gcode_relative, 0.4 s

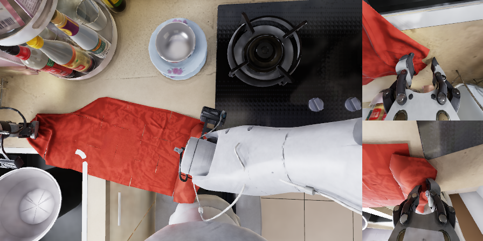R 220 4 14, -1 0 -100, -25 -97 1, 8. L 280 629 14, 1 7 -100, 9 99 7, 40. Camera 298 7 700, 2 12 -99, 1 -99 -12

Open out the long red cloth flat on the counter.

T1 G91 G1 X-0.5 Y0.2 Z0.2 A0.0 B0.0 C0.0 S0.0
T2 G91 G1 X-0.3 Y0.2 Z2.1 A0.0 B0.1 C0.0 S0.0
